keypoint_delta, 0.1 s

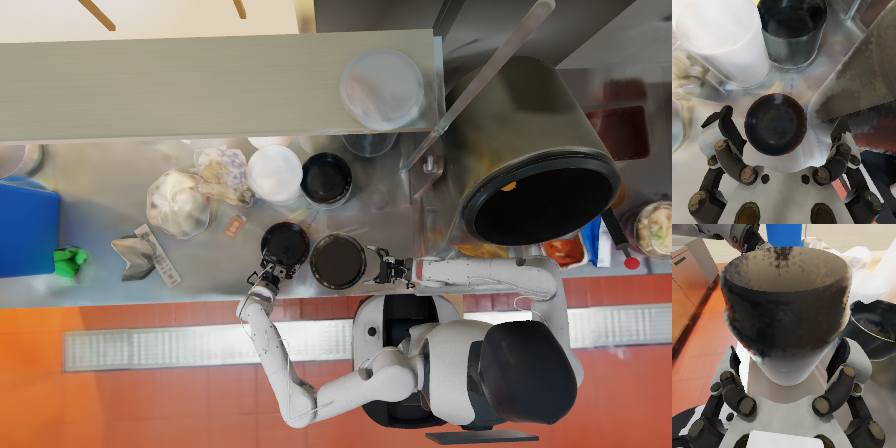R 94 1315 -54, -98 20 9, 9 -1 100, 121. L -175 1348 -14, 32 56 76, 92 0 -39, 121. Camera 1579, 0 100 7, 100 0 0

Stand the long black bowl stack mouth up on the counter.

R507502499500500501500500501 L517497498500502497501501499
